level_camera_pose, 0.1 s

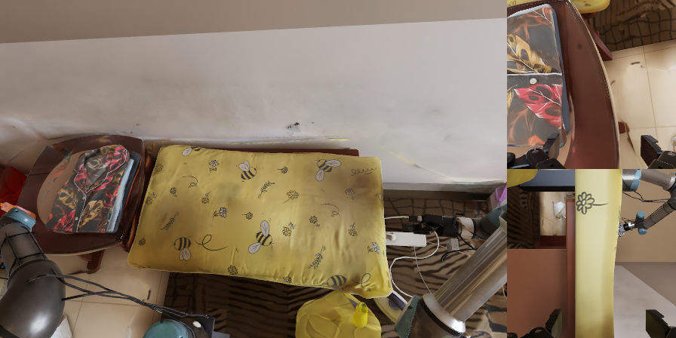R 400 1233 408, -99 0 14, 0 -100 0, 88. L -921 1032 316, 6 96 28, -23 28 -93, 87. Camera 1687, -12 87 48, 99 13 0
R600808352401500514500400500088 L270758329506596528477528407087

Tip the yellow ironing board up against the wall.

L284752319529593524503524403088
